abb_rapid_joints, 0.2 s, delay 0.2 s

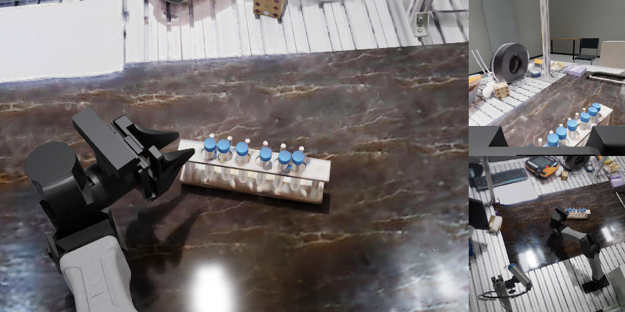R joints 21 129 90 33 74 9, 557 45 139, 60 -80 -3, -80 -60 -5, 32. Camera 149 6 805, 50 -5 -86, -9 -100 0
MoveAbsJ [21.5,129.5,89.6,33.4,74.4,9.0], vmax, fine, tool0;
g_MoveTo 32.4;

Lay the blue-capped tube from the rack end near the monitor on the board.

MoveAbsJ [21.3,131.7,89.8,33.0,75.3,8.2], vmax, fine, tool0;
g_MoveTo 33.2;
